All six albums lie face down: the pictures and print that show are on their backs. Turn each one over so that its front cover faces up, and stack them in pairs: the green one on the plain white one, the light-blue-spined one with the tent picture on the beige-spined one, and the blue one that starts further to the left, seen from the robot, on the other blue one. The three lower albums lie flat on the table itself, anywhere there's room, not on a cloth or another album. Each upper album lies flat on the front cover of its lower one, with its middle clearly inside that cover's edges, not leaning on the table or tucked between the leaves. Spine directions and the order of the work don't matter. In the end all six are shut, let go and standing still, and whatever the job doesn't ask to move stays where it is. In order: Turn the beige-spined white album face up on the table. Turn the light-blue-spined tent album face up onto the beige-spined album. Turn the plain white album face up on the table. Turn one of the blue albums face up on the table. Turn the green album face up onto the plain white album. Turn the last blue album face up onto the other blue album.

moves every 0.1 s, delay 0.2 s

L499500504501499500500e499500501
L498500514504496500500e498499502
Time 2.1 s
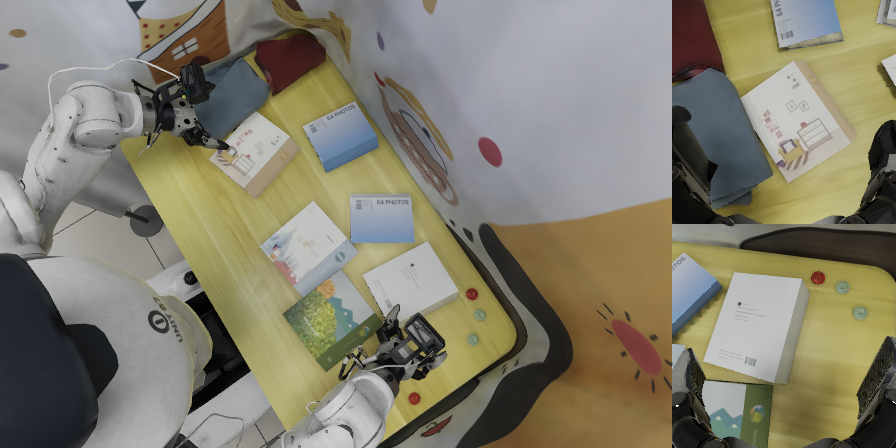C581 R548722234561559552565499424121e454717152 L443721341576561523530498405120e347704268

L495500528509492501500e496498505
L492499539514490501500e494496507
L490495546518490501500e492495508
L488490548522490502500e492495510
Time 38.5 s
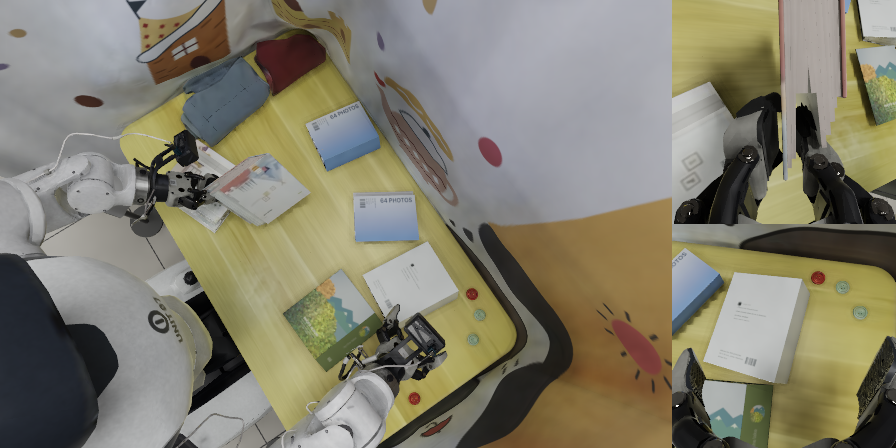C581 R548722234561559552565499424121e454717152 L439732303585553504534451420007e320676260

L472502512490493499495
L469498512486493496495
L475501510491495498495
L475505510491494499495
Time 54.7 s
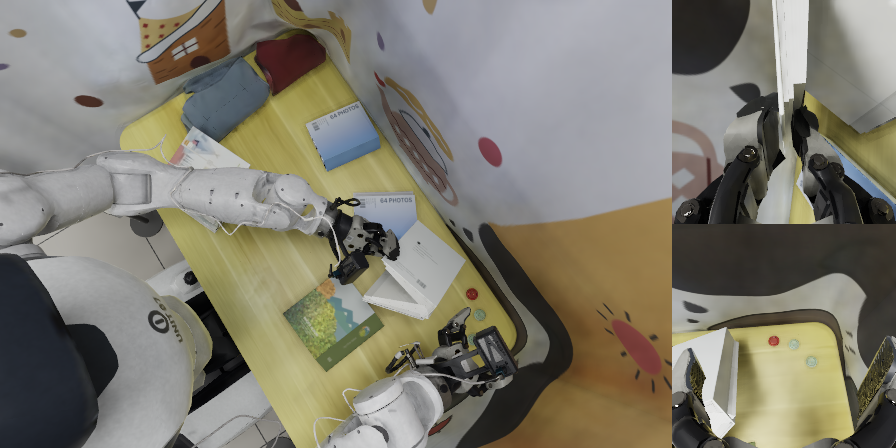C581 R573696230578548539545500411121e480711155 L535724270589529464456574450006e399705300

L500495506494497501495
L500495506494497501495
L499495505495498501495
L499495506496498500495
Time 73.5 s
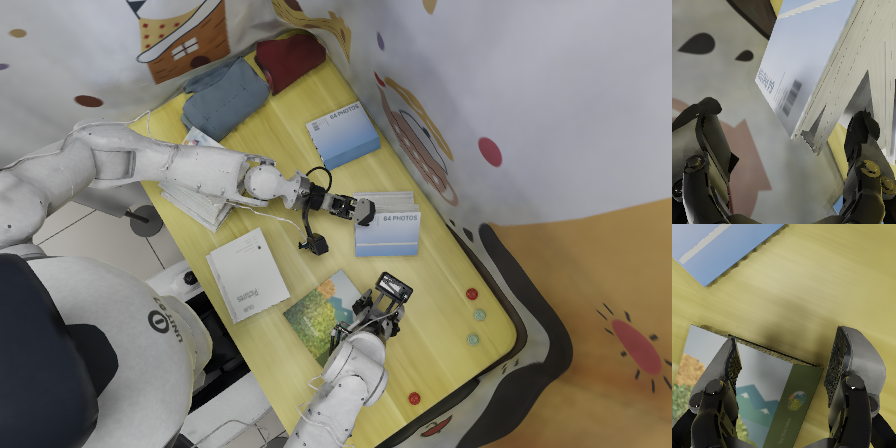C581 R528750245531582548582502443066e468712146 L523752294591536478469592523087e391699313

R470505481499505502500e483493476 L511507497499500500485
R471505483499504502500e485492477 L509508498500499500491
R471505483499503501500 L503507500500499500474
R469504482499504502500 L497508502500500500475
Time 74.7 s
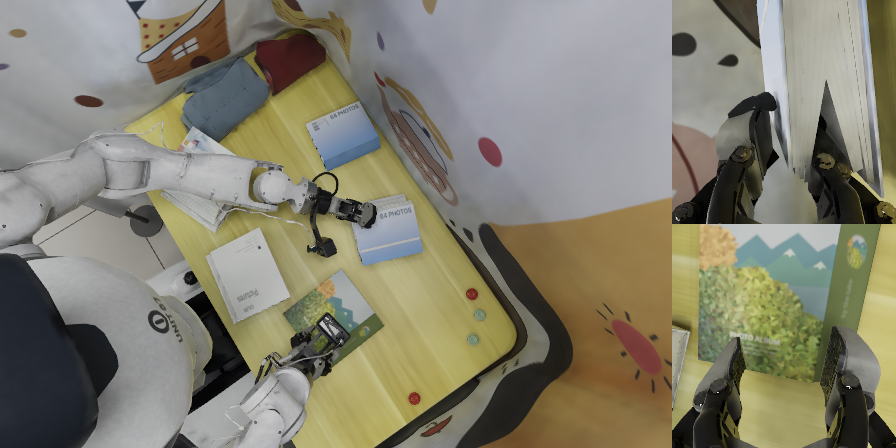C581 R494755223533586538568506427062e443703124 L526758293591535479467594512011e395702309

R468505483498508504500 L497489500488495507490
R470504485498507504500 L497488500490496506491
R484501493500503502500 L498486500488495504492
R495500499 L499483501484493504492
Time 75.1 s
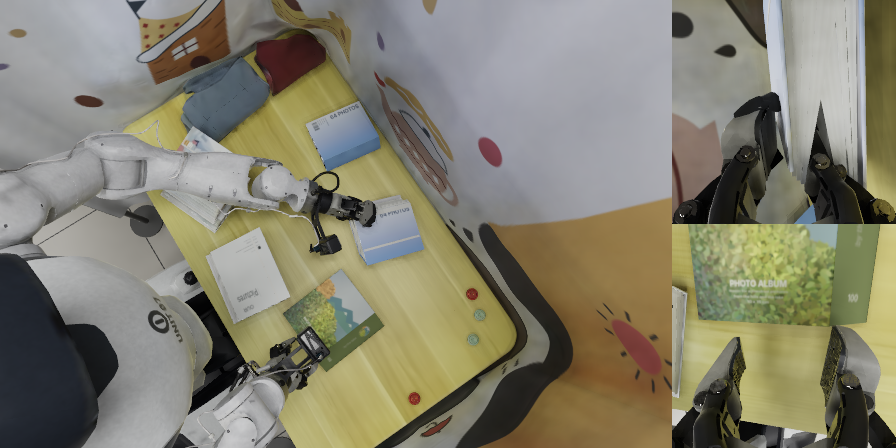C581 R483757216533589532560506420062e435697120 L525755293589539478459591496009e394702309

L500485501484492507492
L501489501485492509492
L501489500487493508492
L500490499489494506492
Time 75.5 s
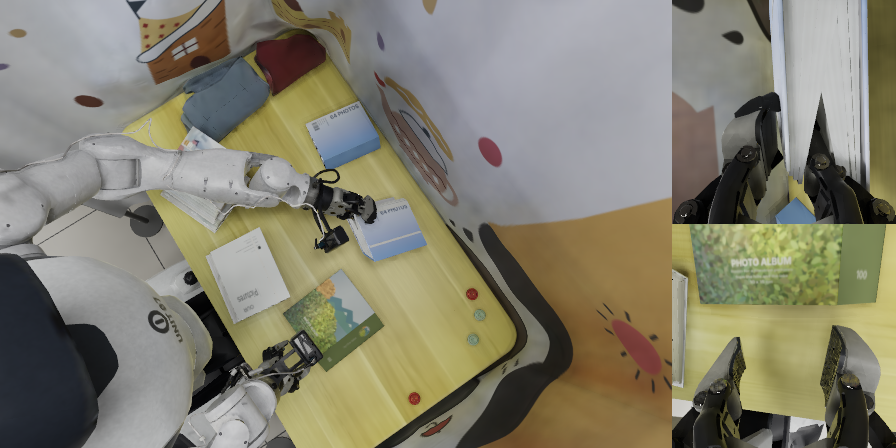C581 R481758215532589532559507420062e433696119 L526749294588543479453583471009e392703308

L500491499491496505492
L499493499494497503492
L499494500493496504493
L499495500490495506493
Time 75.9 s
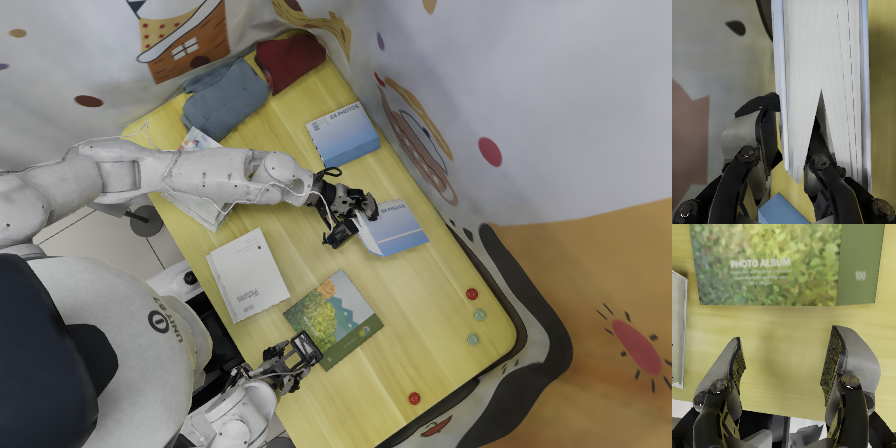C581 R481757215533589532559507420062e433696119 L526745294586546479449575457008e392704306

L499495500490495506493
L498496501489494506493e501507485
L497496501487493507493e502508483
L497497501490494505493
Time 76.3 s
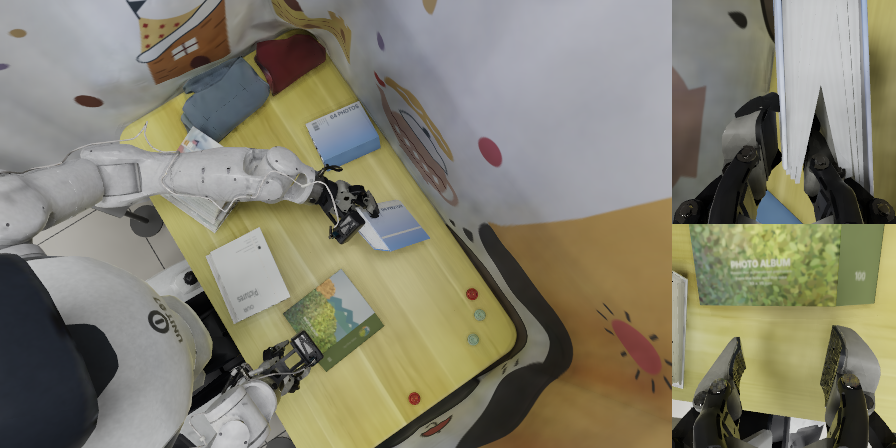C581 R481757215533589532559507420062e433696119 L525743294584551479447563443008e393705303

L498499500496498502493
L499501499
L499502499
L499501499
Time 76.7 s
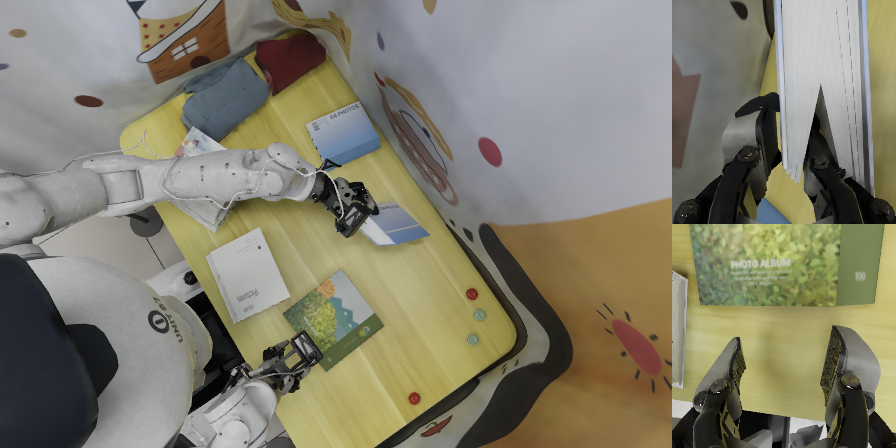C581 R481757215533589532559507420062e433696119 L525742295583552479448556435008e394707300

L499501499
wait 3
L498498502493496504493
L496495504487493507493
L495495505485491507493
L495496506484491506493
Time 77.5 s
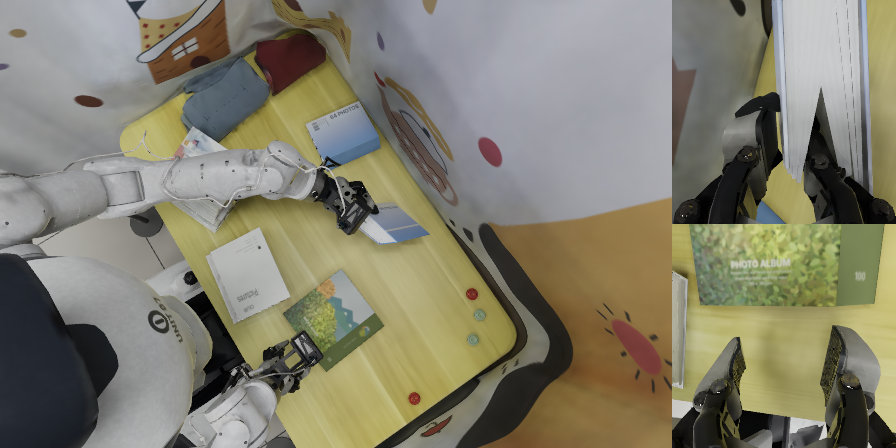C581 R481757215533589532559507420062e433696119 L524742295580555477448546428008e394707298

L494497506484491506493e499502496
L492498508484490506493e497501500
L491499509485491505493
L491498508485491505493
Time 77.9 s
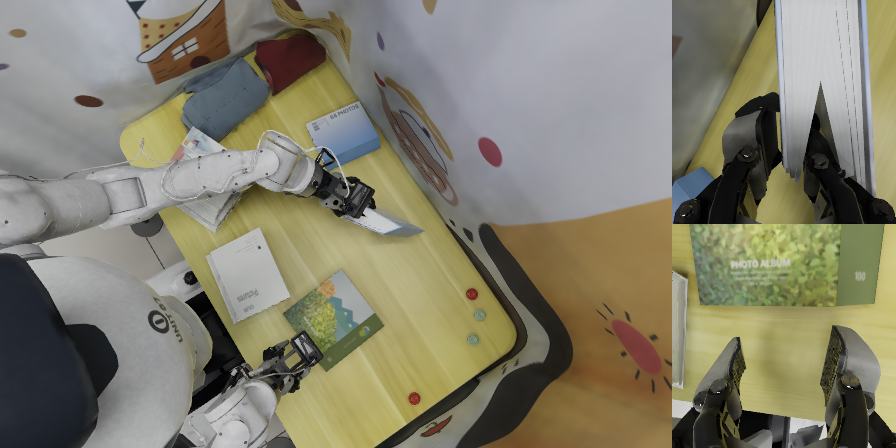C581 R481757215533589532559507420062e433696119 L521741296578557473455521413008e395709294

L491497507485491505493
L491496507484491505493
L491496507484490506493e496501499
L491495507485490506493e495501500
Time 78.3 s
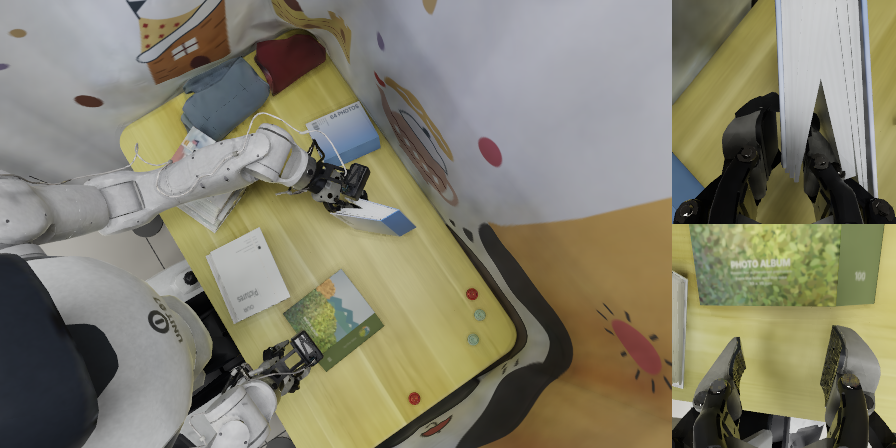C581 R481757215533589532559507420062e433696119 L516742298576557469465495406008e393710291

L489496506485492506493
L489497506484491506493
L490497506485491505493
L490497505485491505493
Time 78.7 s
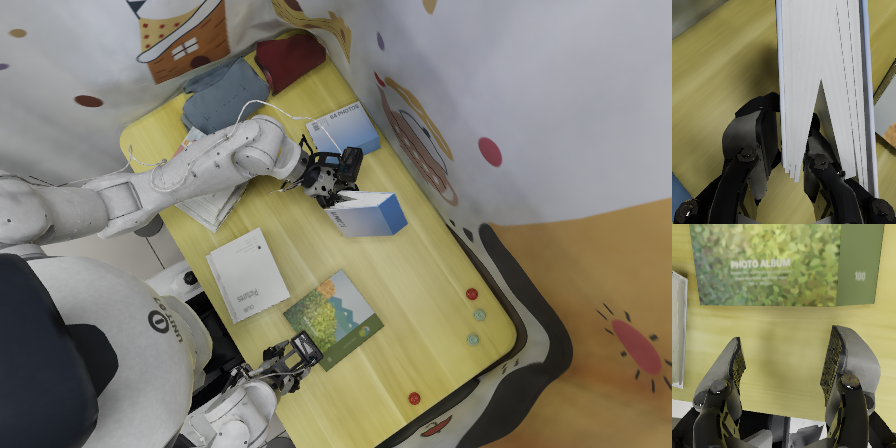C581 R481757215533589532559507420062e433696119 L511741299575556465479470407008e392711289

L490500504484491505493
L490501503483491504493
L490504503483491505493
L491507504483492505493
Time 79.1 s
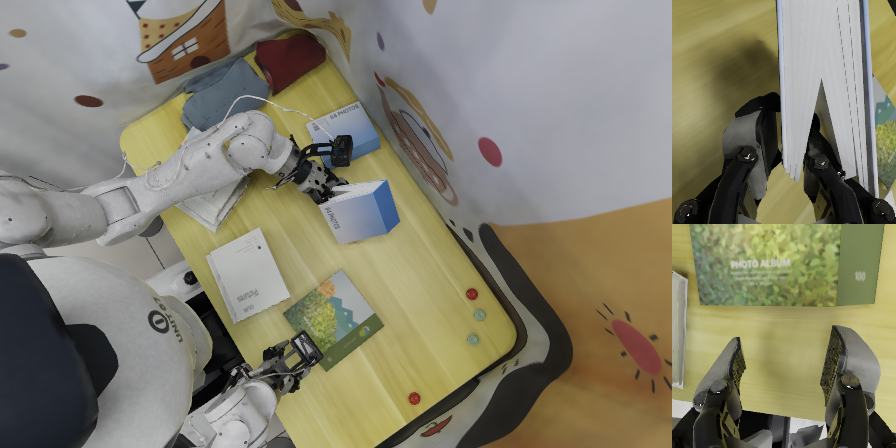C581 R481757215533589532559507420062e433696119 L507741299575553461493447416008e391712286

L492508503483492504493
L492509503483492505493
L493510502483492505493
L494509502483492505493
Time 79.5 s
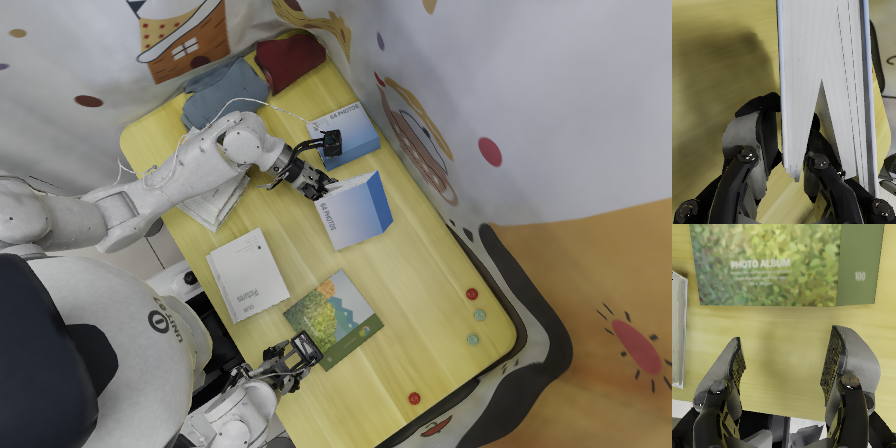C581 R481757215533589532559507420062e433696119 L503745299576547456506427432008e390712283

L495511501483492506493
L496511502483492506493e498500501
L497510502483492506493e498500503
L497510503484493506493
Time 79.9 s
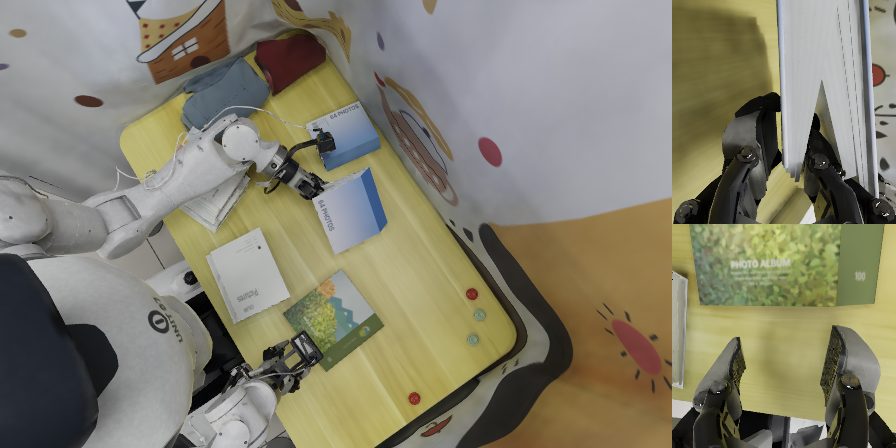C581 R481757215533589532559507420062e433696119 L501748299578541453518413454008e390713281

L499506502483492506493
L501502502483492507493
L502502501491496504493
L502505502e497499507
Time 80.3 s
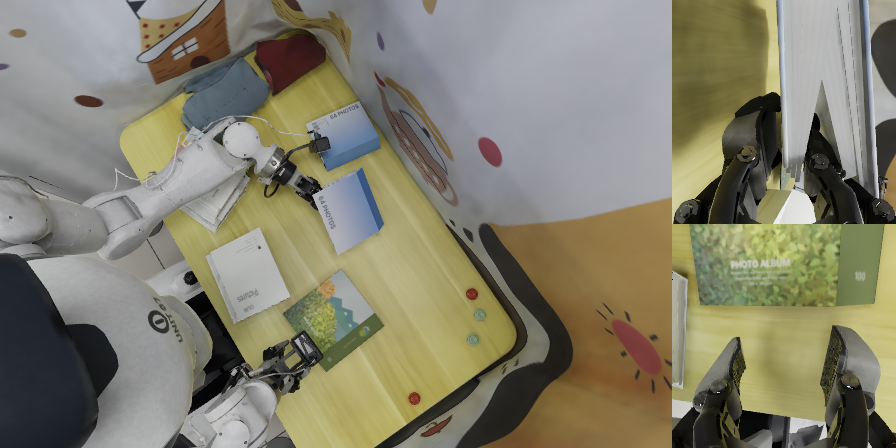C581 R481757215533589532559507420061e433696119 L500752299580537452531407480008e390713281

L501505502e496499509
L500506502
L501502501500500500531
L501499502500499500531
